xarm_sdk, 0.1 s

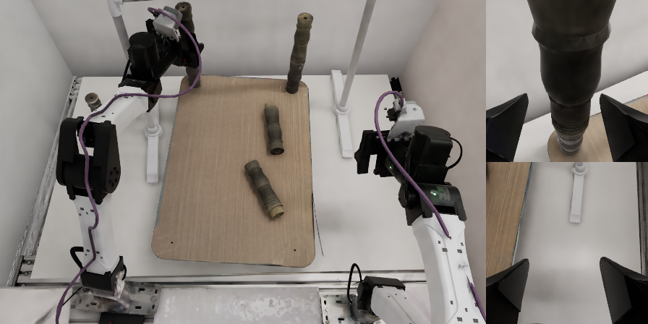R 306 -294 256, 85 12 -51, 14 -99 -1, 80. L 627 181 268, 93 -37 -4, -37 -93 1, 80. Camera -141 -3 961, 50 1 -87, 5 -100 1
right.set_servo_cartesian([306.0, -293.9, 256.3, -179.4, -59.2, 7.4])
right.set_gripper_position(761)
left.set_servo_cartesian([627.3, 181.2, 267.9, 167.1, -87.5, -9.0])
left.set_gripper_position(763)

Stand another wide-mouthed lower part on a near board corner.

right.set_servo_cartesian([305.8, -293.8, 256.2, -179.4, -59.2, 7.5])
right.set_gripper_position(763)
left.set_servo_cartesian([577.9, 191.2, 294.3, 34.0, -87.8, 142.2])
